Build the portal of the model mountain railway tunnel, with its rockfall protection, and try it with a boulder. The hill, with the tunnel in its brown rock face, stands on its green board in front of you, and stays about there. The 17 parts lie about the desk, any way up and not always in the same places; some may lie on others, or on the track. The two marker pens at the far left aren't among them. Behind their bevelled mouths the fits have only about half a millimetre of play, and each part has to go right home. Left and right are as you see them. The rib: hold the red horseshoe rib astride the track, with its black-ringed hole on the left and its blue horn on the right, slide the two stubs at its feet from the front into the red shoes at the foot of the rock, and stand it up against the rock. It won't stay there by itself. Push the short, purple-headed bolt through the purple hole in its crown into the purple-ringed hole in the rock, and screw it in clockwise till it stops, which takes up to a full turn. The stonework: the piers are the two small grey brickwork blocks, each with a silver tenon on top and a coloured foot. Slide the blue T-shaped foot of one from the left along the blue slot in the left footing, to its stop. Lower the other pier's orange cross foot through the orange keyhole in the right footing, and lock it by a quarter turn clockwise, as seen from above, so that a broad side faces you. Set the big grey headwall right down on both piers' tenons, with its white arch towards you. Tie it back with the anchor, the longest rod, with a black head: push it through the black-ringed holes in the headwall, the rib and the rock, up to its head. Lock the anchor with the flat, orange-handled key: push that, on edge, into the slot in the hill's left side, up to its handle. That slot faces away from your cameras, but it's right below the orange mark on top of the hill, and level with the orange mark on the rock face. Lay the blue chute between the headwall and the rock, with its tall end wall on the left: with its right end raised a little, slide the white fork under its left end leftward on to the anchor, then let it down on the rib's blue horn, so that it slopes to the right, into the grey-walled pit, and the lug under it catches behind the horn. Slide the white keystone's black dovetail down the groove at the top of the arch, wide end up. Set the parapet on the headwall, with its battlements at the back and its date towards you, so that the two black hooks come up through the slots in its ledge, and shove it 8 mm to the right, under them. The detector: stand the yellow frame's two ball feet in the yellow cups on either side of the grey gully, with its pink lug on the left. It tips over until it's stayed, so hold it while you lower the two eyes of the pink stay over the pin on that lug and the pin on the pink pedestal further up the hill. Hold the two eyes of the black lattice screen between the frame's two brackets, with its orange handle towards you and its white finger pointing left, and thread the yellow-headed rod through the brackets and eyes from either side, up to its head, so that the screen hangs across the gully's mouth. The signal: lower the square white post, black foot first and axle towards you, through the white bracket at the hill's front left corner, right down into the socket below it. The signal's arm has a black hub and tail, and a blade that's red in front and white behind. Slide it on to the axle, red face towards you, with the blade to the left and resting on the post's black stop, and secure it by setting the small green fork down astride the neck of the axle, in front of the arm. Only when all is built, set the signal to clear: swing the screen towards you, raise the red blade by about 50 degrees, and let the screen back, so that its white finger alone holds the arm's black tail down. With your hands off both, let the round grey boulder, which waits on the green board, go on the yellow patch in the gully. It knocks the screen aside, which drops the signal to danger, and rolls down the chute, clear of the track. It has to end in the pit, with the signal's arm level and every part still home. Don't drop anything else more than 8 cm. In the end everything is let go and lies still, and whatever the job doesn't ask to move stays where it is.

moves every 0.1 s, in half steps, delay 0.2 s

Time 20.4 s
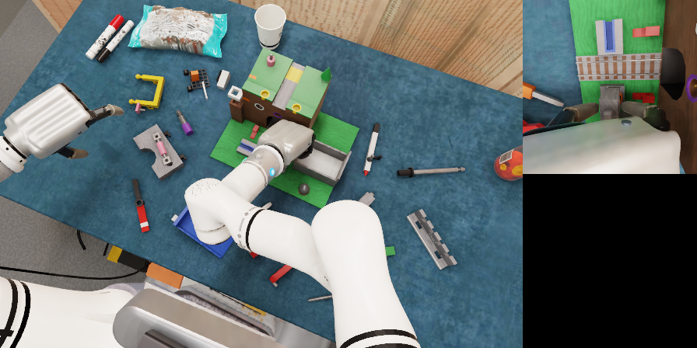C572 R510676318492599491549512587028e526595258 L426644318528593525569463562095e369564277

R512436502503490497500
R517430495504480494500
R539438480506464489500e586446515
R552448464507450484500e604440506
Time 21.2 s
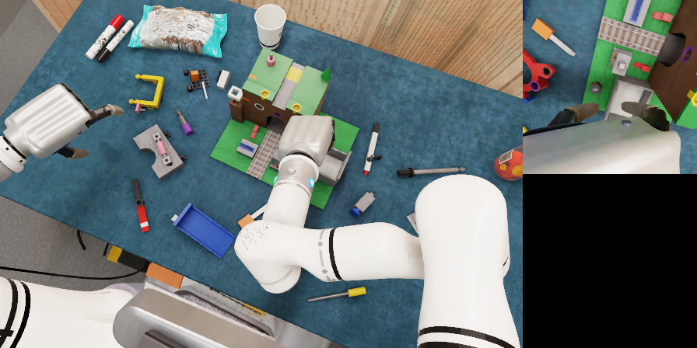C572 R523657309507600497508503600028e553580259 L426644318528593525569463562095e369564277

R566514444506446483500
R564520444506446483500
R566530445505444481500
R568538449507444480500
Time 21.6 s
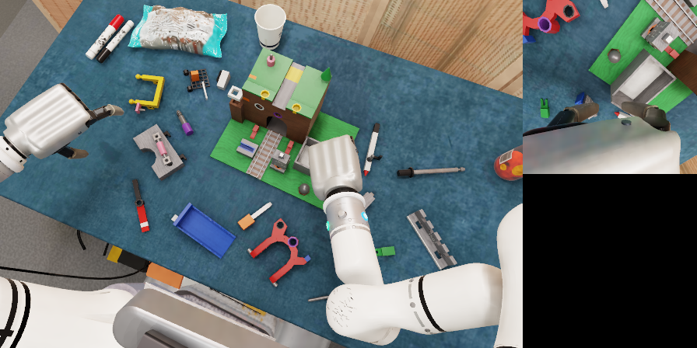C572 R536659298517598507470498595028e569573251 L426644318528593525569463562095e369564277

R561546458505450481500
R551550467504458483500
R527528483503476490500
R510510492500492496500
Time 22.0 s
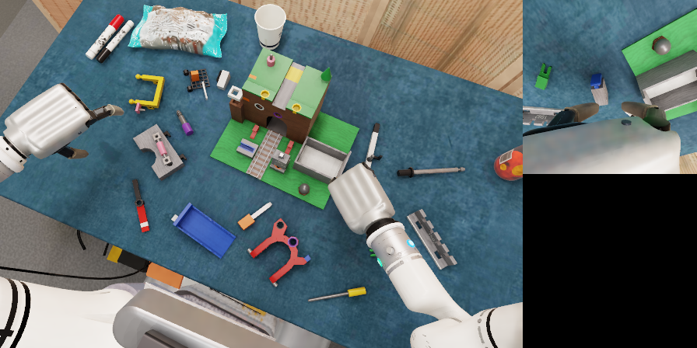C572 R548667291524595519439499579028e576572244 L426644318528593525569463562095e369564277

hold
hold
hold
R510520498501490497500
